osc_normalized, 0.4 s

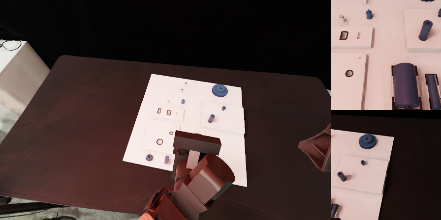R 332 -253 221, 75 0 -66, -1 -100 -2, 28. L 347 -27 50, 78 -15 -61, -19 -98 0, 6. Camera 225 38 528, 53 0 -85, 1 -100 1

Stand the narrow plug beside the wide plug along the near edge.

[0.000, 0.000, 0.000, 0.000, 0.000, 0.000, 0.25, -0.002, 0.002, -0.009, 0.009, 0.008, 0.001, 1.00]
